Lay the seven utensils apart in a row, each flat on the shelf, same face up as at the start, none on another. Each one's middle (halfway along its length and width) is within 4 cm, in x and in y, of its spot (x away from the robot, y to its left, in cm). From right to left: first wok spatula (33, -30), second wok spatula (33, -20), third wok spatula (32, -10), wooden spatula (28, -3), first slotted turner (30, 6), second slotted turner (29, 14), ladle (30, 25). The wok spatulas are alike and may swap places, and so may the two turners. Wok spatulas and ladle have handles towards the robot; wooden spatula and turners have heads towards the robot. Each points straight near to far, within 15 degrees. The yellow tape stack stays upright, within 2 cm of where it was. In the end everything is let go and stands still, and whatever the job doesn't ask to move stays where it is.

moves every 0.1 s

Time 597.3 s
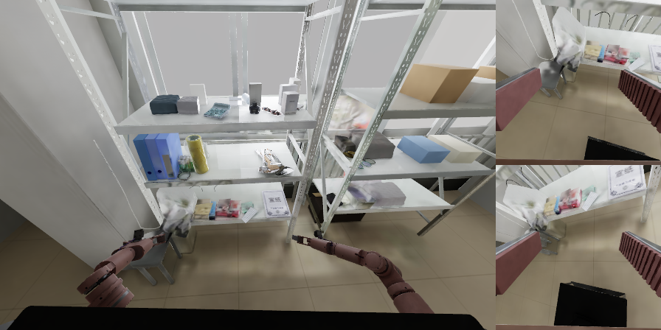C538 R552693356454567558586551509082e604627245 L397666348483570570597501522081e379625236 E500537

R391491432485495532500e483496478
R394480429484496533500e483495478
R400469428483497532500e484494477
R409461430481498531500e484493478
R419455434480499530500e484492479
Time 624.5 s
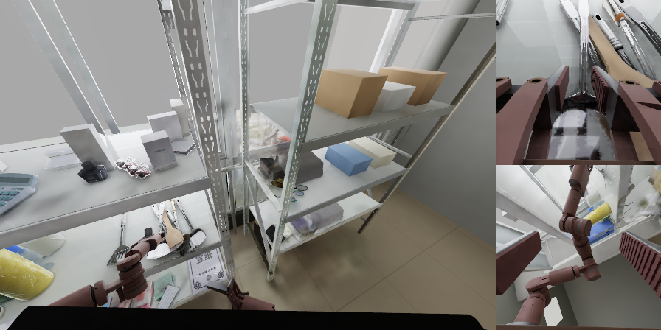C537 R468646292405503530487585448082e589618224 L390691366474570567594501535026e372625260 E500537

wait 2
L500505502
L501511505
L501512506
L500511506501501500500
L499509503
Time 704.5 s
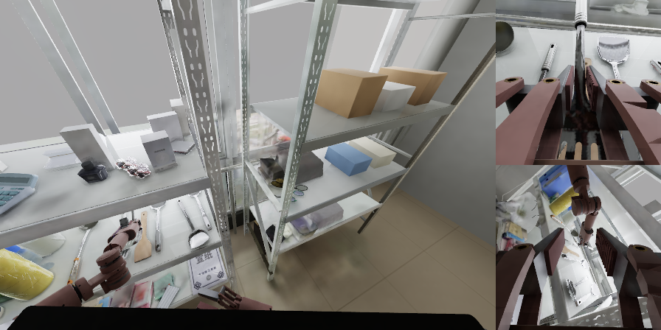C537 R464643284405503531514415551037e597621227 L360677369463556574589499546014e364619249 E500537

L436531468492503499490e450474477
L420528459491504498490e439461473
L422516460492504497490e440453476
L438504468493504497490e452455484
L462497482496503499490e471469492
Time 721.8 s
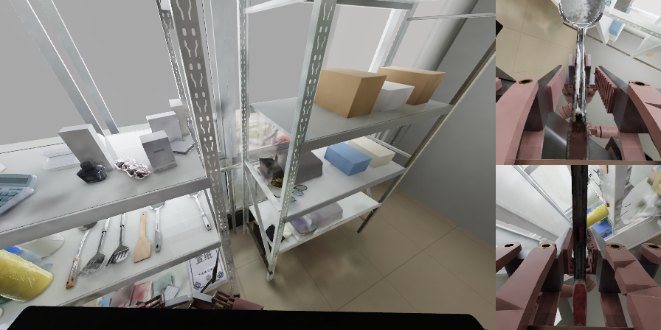C537 R459651285405503531486585449015e577615219 L456647281586537536515416552035e337588215 E500537

L513498496
L511498497
Re506503503 L510499497
Re507503503 L507499499
L502499500500500500465
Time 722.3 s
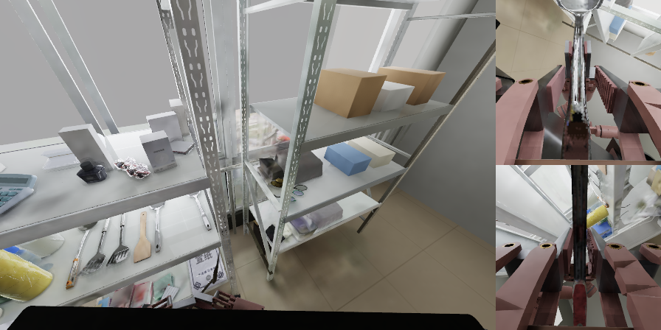C537 R460651286405503531486584448015e578616220 L460647280586537536514416552030e340591214 E500537

L500499500500500500465
L500499500500500500477
L500499500500500500484
L500499500500500500484
L500499500500500500484
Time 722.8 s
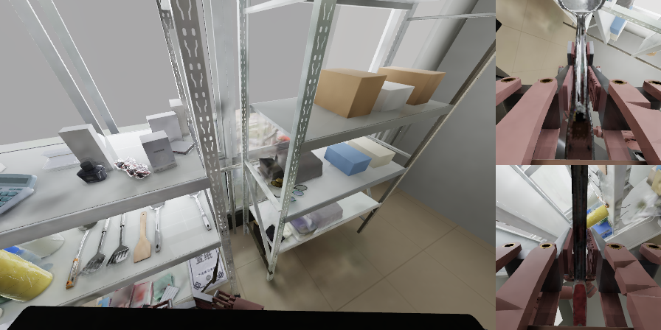C537 R460651286405503531486584448015e578616220 L460647280586537536515416552017e340591214 E500537

R500499500500500500523
R500499500500500500523
R500500499500500500520
hold
hold
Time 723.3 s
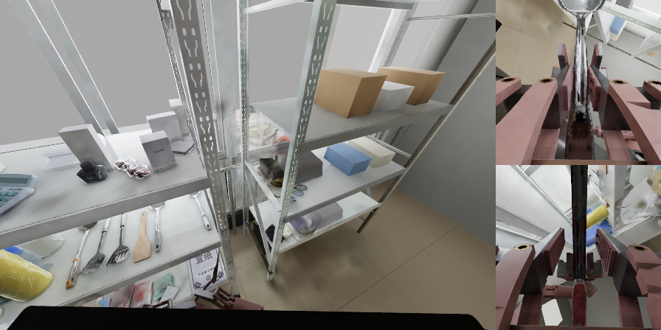C537 R460651286405503531486584448036e579616220 L460647280586537536515416552017e339591214 E500537

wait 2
R504495499 L497496501
R507490498 L493491502
R509489497 L491490502
R509490497 L491490502
R509490497 L491490502
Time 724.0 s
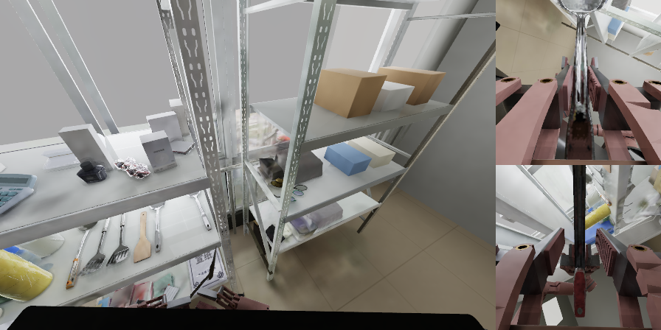C537 R463646285405503531486584448036e583616217 L457643281586537536515415551017e337588215 E500537

R509490497 L491491502
R505495498 L495495501
hold
hold
hold
L499503503501500501490e501502501
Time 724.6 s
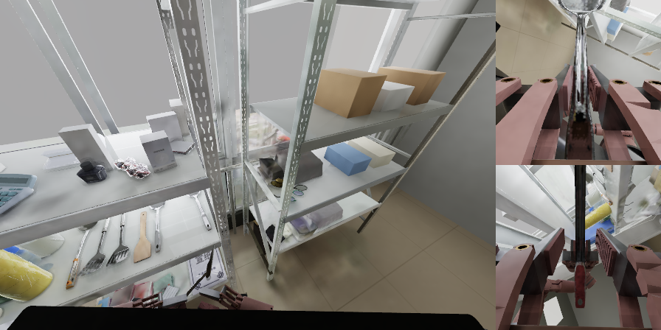C537 R465644284405503531486585449036e586616216 L455641282586537536515415551017e335587216 E500537

L495514514506500506490e505508502
L489528529512499512490e510517504
L482539546517498518490e516525506
L473546563520496523490e521532510
L465547579522495526490e528537514
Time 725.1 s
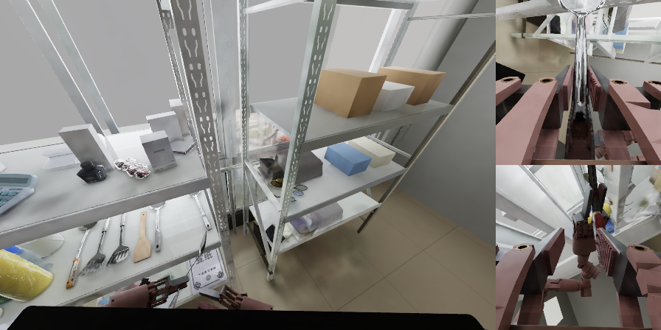C537 R465644284405503531486585449036e586616216 L446661304570549551542413527017e343598220 E500537

L456544593523493529490e533541521
L447537603521490531490e538542528
L440528606519487532490e543541535
L438518603515486531490e548537540
L439512594511485530490e552532545
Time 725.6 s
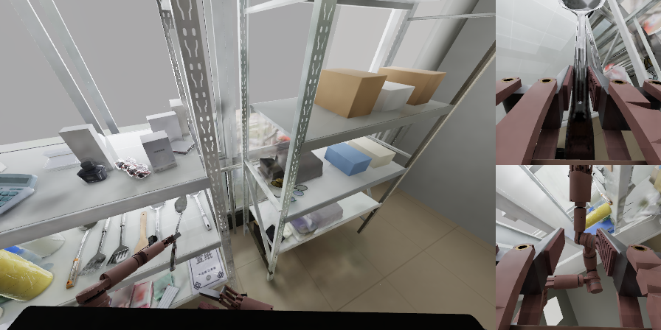C537 R465644284405503531486585449036e586616216 L416679358524555580582445513017e365618235 E500537

L446508580505484526490e555525548
L455505566500486524490e556517550
L470504552496488520490e556509550
L485505538493490516490e554502547
L499505526491493512490e551496542
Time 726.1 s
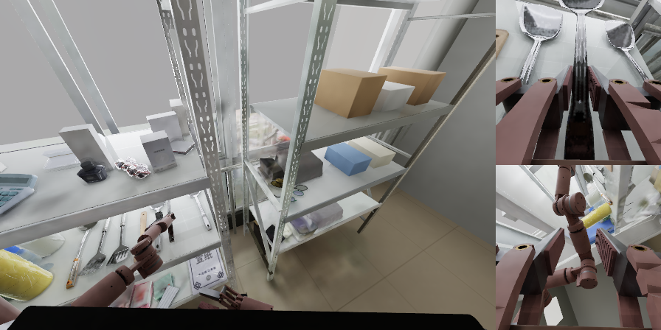C537 R465644284405503531486585449036e586616216 L398685386483560578593483534017e394625258 E500537

L510505517490495510490e546491537
L516504511490497507490e540488531
L520501507491500505490e532488524
L518500503493500503490e523490517
L512499502496500502490e513493510
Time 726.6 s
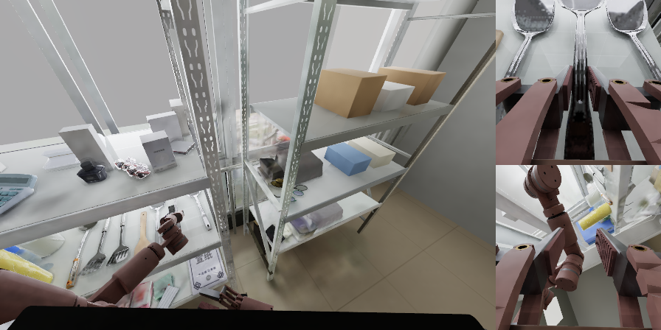C537 R465644284405503531486585449036e586616216 L405687389473569567592499538017e411621270 E500537

L504499501e505497503
hold
hold
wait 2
L501505500
L501511500
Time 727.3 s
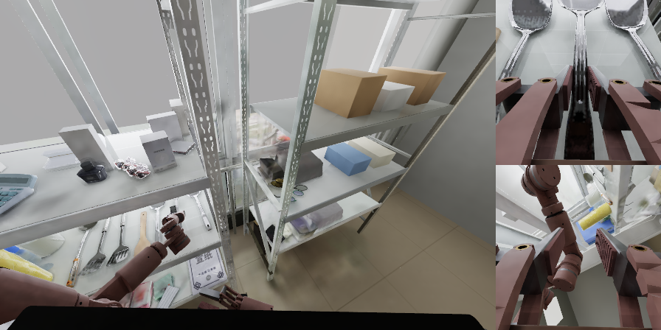C537 R465644284405503531486585449036e586616216 L406689389472570566592501538017e412620272 E500537

L500513500
L500513501
L500513501e488501506
L500509501e488501505
L499505501
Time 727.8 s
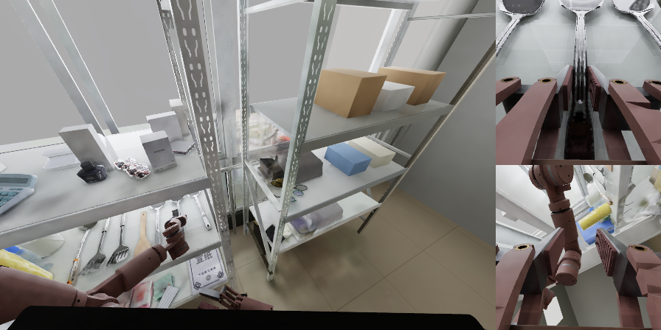C537 R465644284405503531486585449036e586616216 L407696389472570566592501538017e409620274 E500537

L499504500
L499504500
L500504500
L500502500500500500515
L500500500500500500515
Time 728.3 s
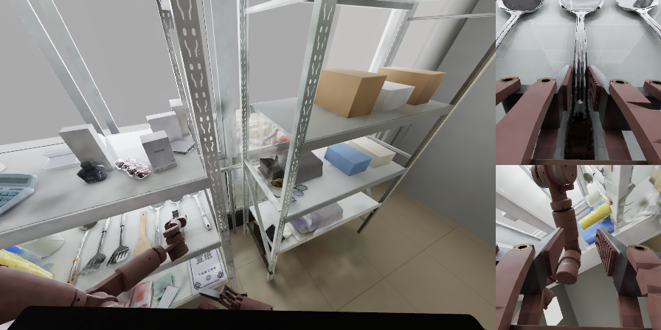C537 R465644284405503531486585449036e586616216 L406697389472570566592501538022e408620275 E500537

L500499500500500500513
hold
hold
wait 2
L500494500500500500505
L501488499500500500505
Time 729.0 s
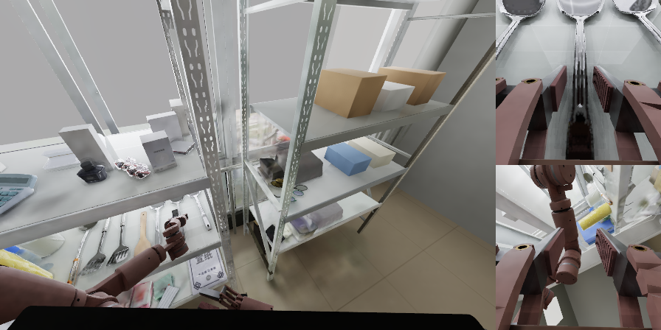C537 R465644284405503531486585449036e586616216 L406695390472569567593501538032e408620275 E500537

L501490499
L501491498500500499512e495502497
L501488498500500499511e494502496
L500486499500500500508
L501486499
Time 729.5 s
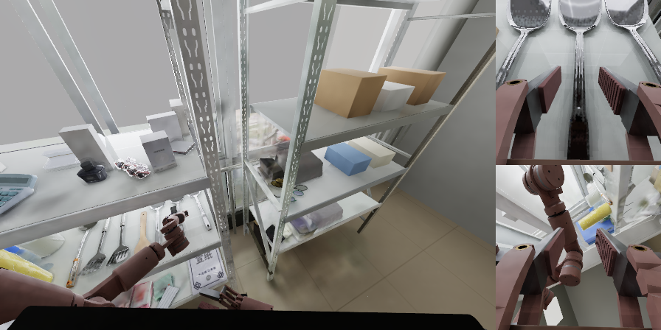C537 R465644284405503531486585449036e586616216 L406689389472569567592501538044e408621273 E500537

L501486498
L501486498
L501492499
L501498500e495501500
Le494501501
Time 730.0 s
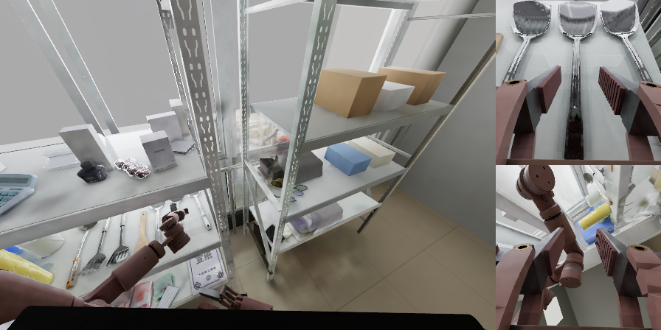C537 R465644284405503531486585449036e586616216 L408684389473569567593500538044e408621272 E500537

hold
hold
hold
L499497498500501501500e497501497
L497491493502501503500e494504491
L496484485503501506500e490506482
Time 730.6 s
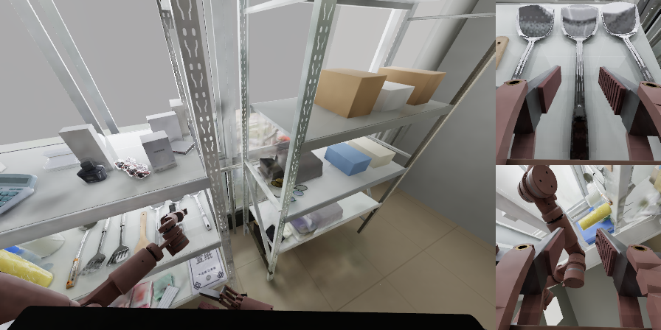C537 R465644284405503531486585449036e586616216 L407683387472568568593501537044e407622270 E500537

L497478475504502507500e485508475
L500473466504503506500e482508467
L502473456504502505500e481507462
L505473449504501502500e480505459
L505476443502500499500e480502458
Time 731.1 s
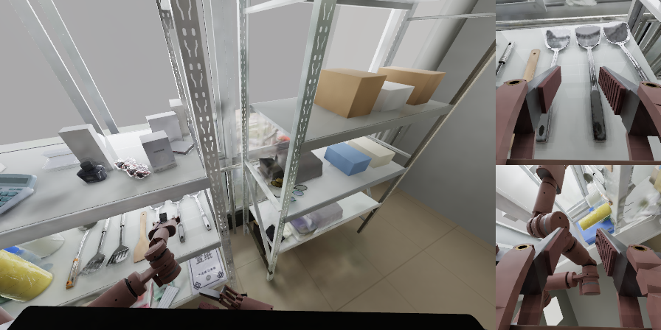C537 R465644284405503531486585449036e586616216 L406667365468559574593507535044e396626252 E500537

L503480440500499497500e482499459
L500484443498499495500e485497461
L498489449497498494500e487495466
L497493460497497495500e491495475
L498497476498498497500e495496485
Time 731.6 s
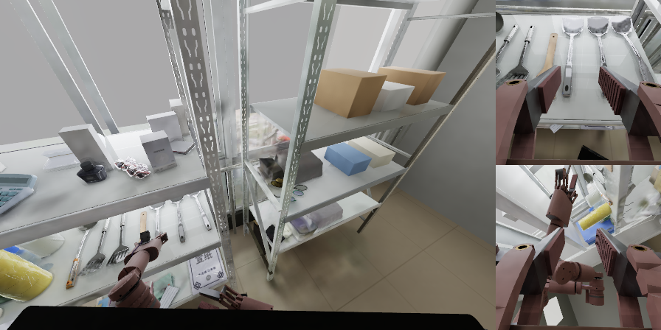C537 R465644284405503531486585449036e586616216 L405660341470564571592501539044e389624236 E500537

L499499491e497498494
L500500497
hold
hold
hold
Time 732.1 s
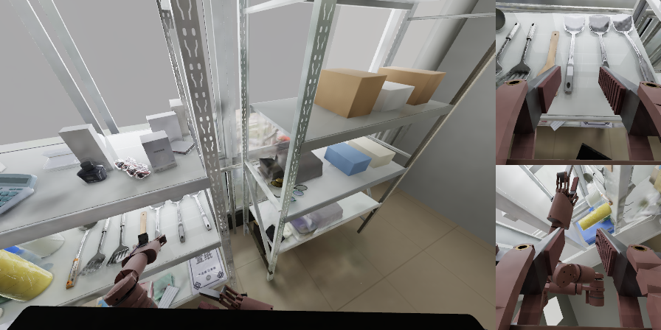C537 R465644284405503531486585449036e586616216 L404659339470564570592500539044e389624234 E500537

hold
hold
hold
hold
hold
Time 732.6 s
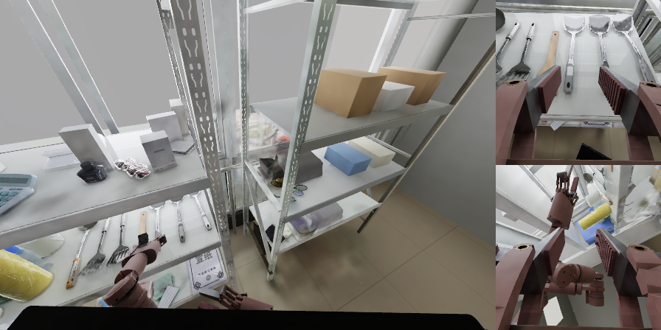C537 R465644284405503531486585449036e586616216 L404660339470564570592500539044e389624234 E500537

hold
hold
hold
hold
hold
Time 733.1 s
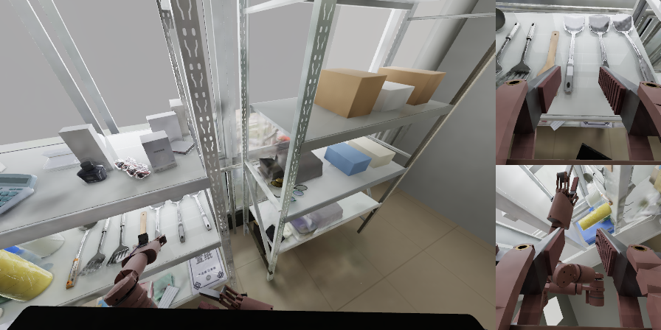C537 R465644284405503531486585449036e586616216 L404660339470564570592500539044e389624234 E500537

done
